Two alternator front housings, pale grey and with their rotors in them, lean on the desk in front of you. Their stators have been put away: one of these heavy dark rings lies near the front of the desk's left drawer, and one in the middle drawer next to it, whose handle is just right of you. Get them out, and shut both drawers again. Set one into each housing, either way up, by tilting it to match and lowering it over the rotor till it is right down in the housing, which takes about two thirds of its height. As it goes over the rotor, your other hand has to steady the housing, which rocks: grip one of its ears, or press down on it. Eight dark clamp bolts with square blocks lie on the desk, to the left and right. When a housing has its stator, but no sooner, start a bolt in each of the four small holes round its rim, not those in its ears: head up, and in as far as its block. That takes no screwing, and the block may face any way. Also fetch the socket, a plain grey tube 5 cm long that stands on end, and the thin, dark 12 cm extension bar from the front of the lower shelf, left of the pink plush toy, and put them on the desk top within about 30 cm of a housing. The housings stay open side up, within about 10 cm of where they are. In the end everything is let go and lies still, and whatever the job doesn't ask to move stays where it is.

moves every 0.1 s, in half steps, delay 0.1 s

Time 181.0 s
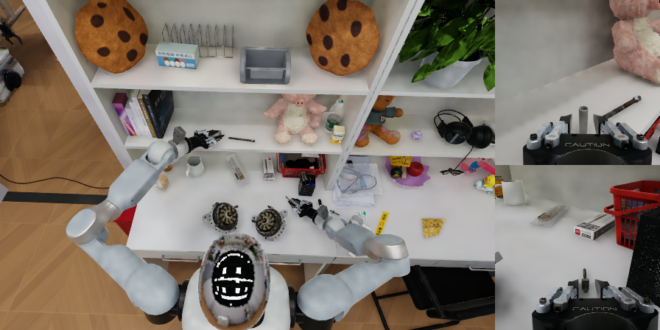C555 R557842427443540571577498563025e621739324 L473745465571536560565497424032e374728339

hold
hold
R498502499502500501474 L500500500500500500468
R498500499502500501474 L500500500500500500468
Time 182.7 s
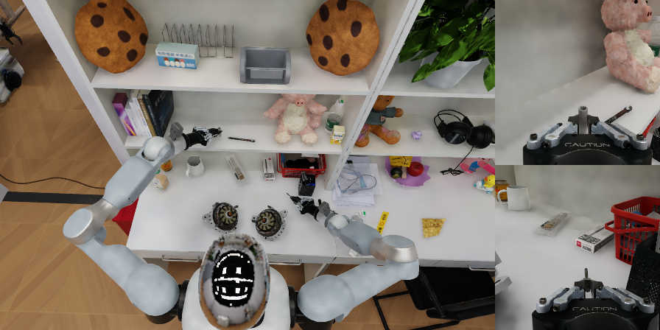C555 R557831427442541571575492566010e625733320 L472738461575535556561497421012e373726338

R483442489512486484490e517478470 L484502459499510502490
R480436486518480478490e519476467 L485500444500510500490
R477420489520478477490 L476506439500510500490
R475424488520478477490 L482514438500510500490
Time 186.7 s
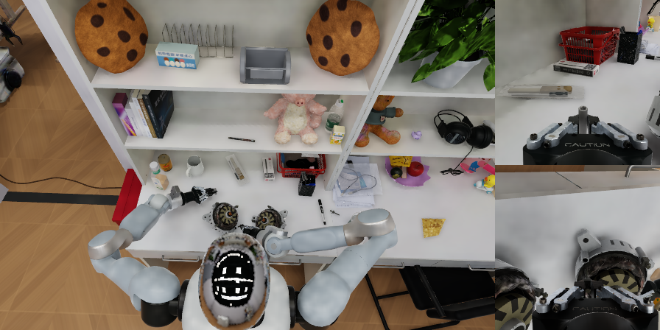C555 R498819388451569553415449489011e611727343 L464826438584536541544498410012e379756330

R495510502501498498490 L502512496
R497504501 L502508496
L502504496
L502502496
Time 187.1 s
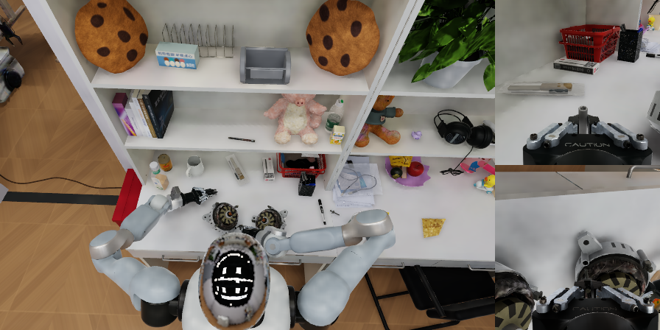C555 R497820388451569553415449488011e610729343 L464827438584536540544498410012e380757331

L502502496
L502502496
L502502496
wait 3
R497506501 L501502498
R493510501 L501506498
R493512501 L500506500
R493510501 L499506502
R492512503e497522496 L496506503
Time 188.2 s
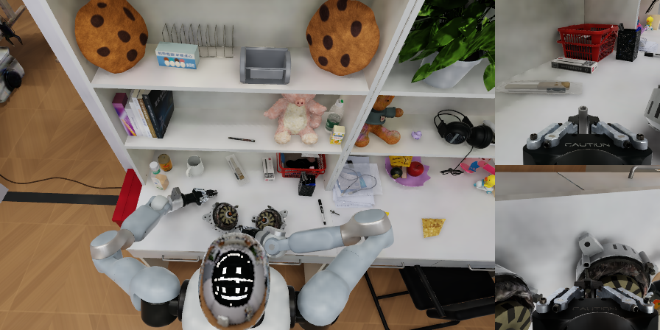C555 R497822388452569553414450488011e609730344 L464828437584536540544497410012e380757331

R491510500e498524495 L497508501
R493508501 L497508501
R494506504 L497506501
R494506504 L499506502
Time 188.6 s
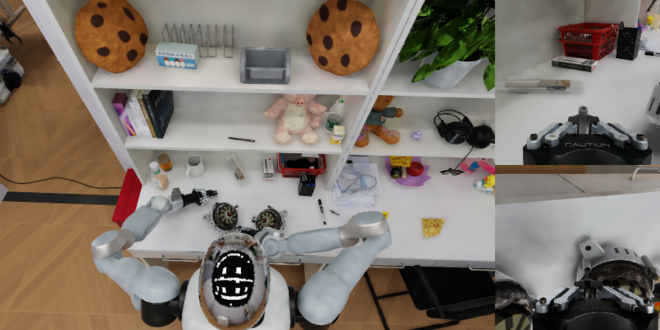C555 R496824388452570553414450488011e609733344 L464829437584536540544497410012e380758331

R491508505 L497506501
R492512503 L497506501
R495510502e498520495 L496504503
R495510502e499520493 L499504502
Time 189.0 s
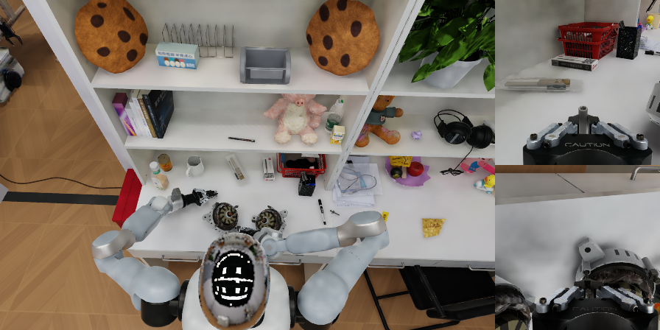C555 R494825389451569553414450488011e607734344 L464830437584536540544497410012e381758331

R494510504 L499504502
R494510504 L497504501
R494510504 L497504501
R492512503497500501490 L497506501
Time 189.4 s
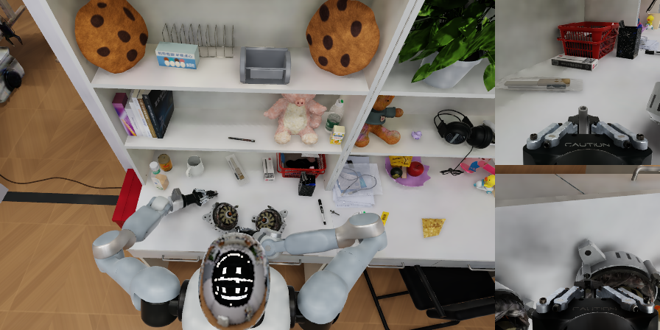C555 R493827389451569553415450488011e607737344 L464831437584536540544498410012e381758331

R495510502 L497504501
R496504503e501512494 L497506501
Re504512493 L497508501
L496510500
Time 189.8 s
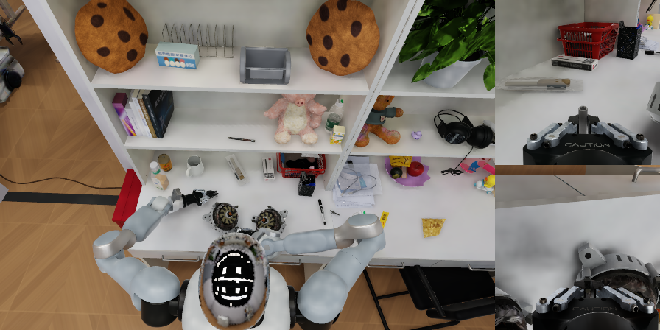C555 R492829389451570552415449488011e606738344 L465831437585535540544498410012e381759331

R500500500 L500500500
L500500500500500500490
hold
L497502501
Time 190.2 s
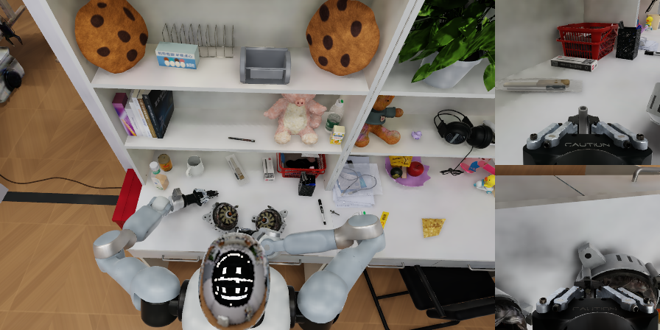C555 R492829389451570552415449488011e606739344 L465831437585535540543498410012e382759332

hold
hold
R500500500500500500514 L497500501500500500519
R500500500500500500509 L497500501500500500519
R500500500500500500507 L499500502500500500516
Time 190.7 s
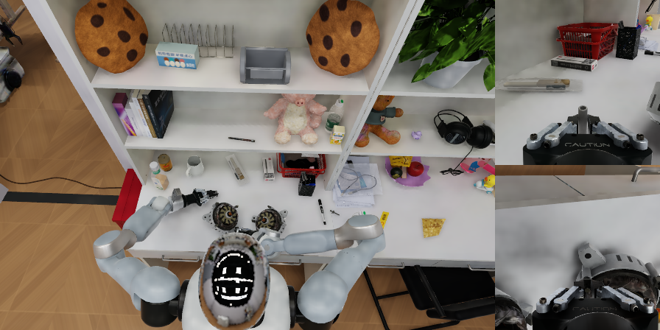C555 R492829389451570552415449488015e606739343 L465831437585535540543498410020e382759332

hold
hold
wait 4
R515476492 L486490493
R528450483 L473480487
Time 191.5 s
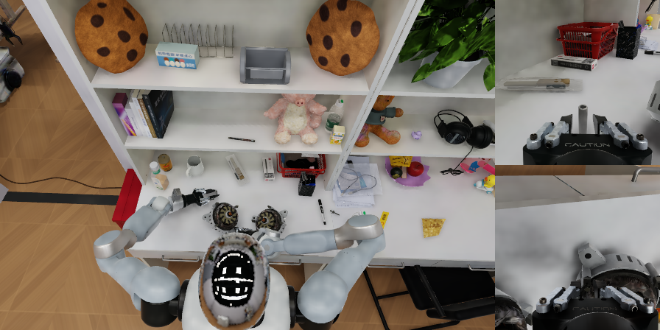C555 R493828389451570552415449488019e607738343 L465831437585535540543498410030e381758331

R523434489495490488500 L463472484
R513428497489480477500 L469470482
R502420519492476476500 L479454483
R500428522492476476500e486440524 L485438486
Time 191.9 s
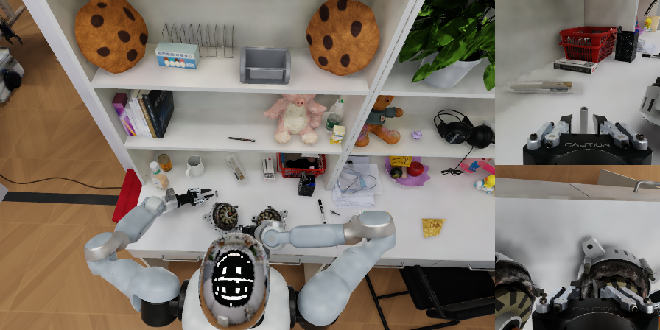C555 R498817387456579543410459484019e611727343 L458825434585535540543498410030e376754327

R509436527491476473500e483444525 L495426493
R517440528491478473500 L500424496501502503500
R535452533494480477500 L510424494
R550466534493482479500 L515422496501504503500e482478482
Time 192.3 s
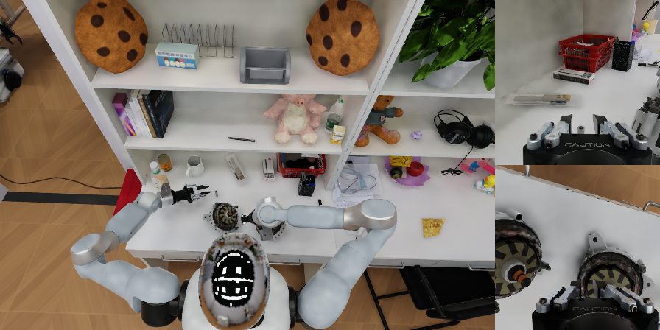C555 R501805391466590528408475470019e608716347 L457812433584537539543498410030e370747323

R564484529493488483500 L519426494498504504500e486482484
R568492529495490487500 L515424496499504502500
R572502522494490486500 L513426495501504503500
R569500523494492486500 L513426495501504503500
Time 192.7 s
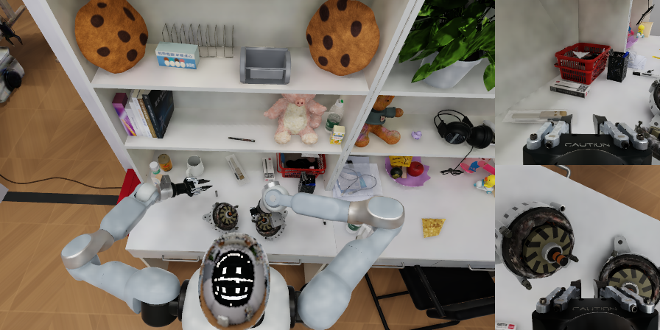C555 R513802396475595520409484461019e610709345 L459797432584539537541497409030e367742321

R569500523495492487500 L516426495500504504500
R570500521495492487500 L515426496
R571502519493492488500e496442494 L516424495501504503500
R570502521493490488500e470386501 L512428493500504504500
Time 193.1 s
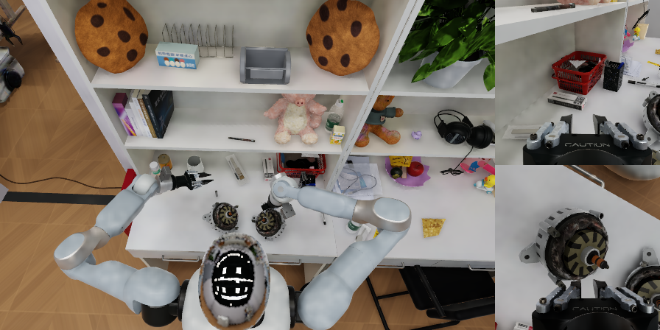C555 R526802400482597515411491455019e611704342 L462783431584542535539498408030e365737320

R577500524495490484500 L513424495500504504500
R582500523495490482500 L513426495e499494502
R582500523495492482500 L515426496501504503500e500496504
R582500523495492482500e432410507 L513428495498504504500
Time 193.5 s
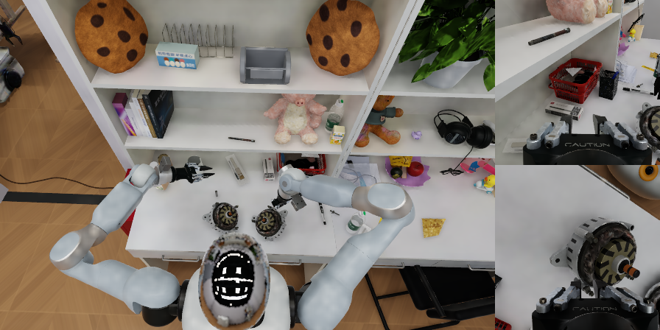C555 R539802404490599509415496448019e603682343 L465769430584544532537498407030e365734321

R581500522495490484500e434426508 L517426502500504504500
R582500523495490484500 L522426506500506504500
R581500522495492484500 L525434512500506504500
R575500519495492484500e450470511 L522440524500504504500
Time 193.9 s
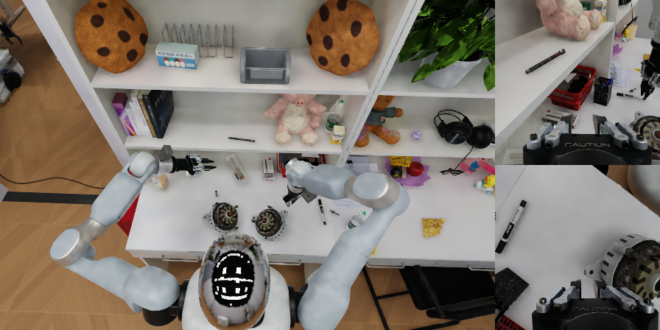C555 R553802408499600504419502441019e592670344 L468755431583548529534497406030e366732325

R575504519495490484500e450476516 L520456528499504506500
R575506519495490484500 L519466529499504506500
R576512517494490481500 L518476531497504505500
R572516513493488483500e452500525 L516478535498504504500
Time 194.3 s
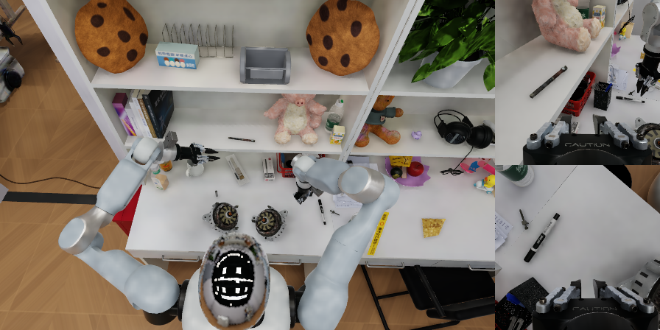C555 R567803412510599501425508435019e584667347 L473746436582552525531498405030e371730334

R568520511493488483500e441500529 L517482537498504504500
R576520513493488479500 L517486537497502505500e527468545
R572528508492488480500 L517488537497502505500e528462543
R567530508491486482500e450524533 L514490540497504505500
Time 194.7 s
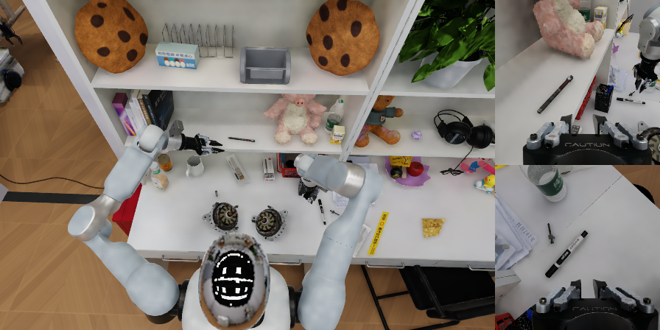C555 R580807414523597497433514427019e575668353 L477742443581554522528497404030e377726344

R565532508491486482500e445526535 L516492541497504505500
R572530508493486479500 L516488541499502506500
R569534505492486480500 L516488539499502506500
R563534504491486482500 L516492539497502505500
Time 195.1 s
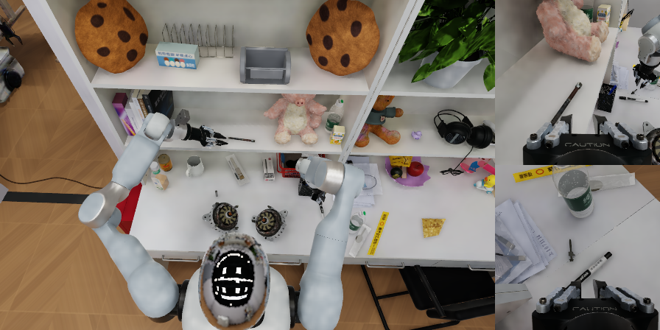C555 R593814416536593495443517419019e568674359 L481740450579558519525497403030e384721352

R538520503495492488500 L509498527e524470523
R528522502497496492500 L506508521e515478514
R527528504497496492500 L504518520498500504500
R527532500496496494500 L510518516
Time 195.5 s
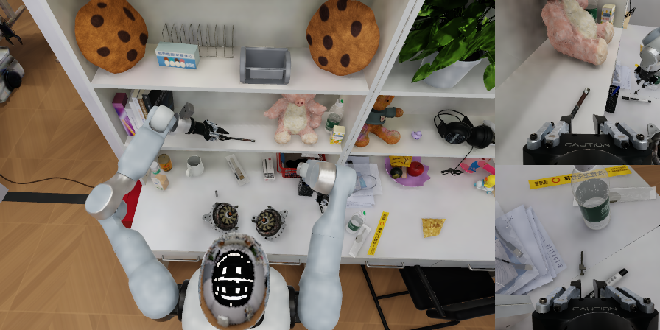C555 R600820417544590494450518416019e566680362 L484740455579559517524496403030e389717357

R517520502497496496500e513524506 L507508512
R511516501e516518503 L500510509
R502520501 L504512506
R502518501 L505514504
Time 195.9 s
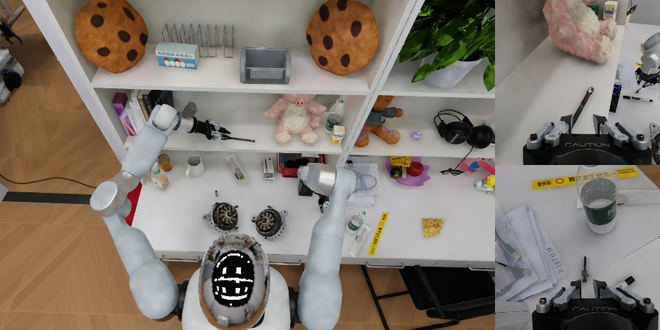C555 R603825417546589493452518414019e567685364 L485742458578560516523496403030e392717359

R502516501 L505514504e502488501
R503514499 L502514505e500486500
R503516499 L499512506
R502516501 L502510505
